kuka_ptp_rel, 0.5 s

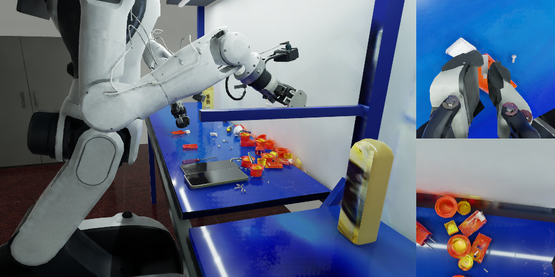R joints -89 -73 91 -126 -75 2 64, 460 -259 190, 81 8 -59, 12 -99 3, 120. L joints 41 -22 3 -127 14 31 -31, 233 178 36, 21 -31 -93, -44 -88 19, 4. Camera 29 -947 324, 26 92 -29, 96 -27 1

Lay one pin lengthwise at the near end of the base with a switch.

L: PTP_REL {A1 20.38, A2 0.94, A3 -6.46, A4 -7.29, A5 -25.13, A6 16.97, A7 36.40}
L: GRIP(0.3)
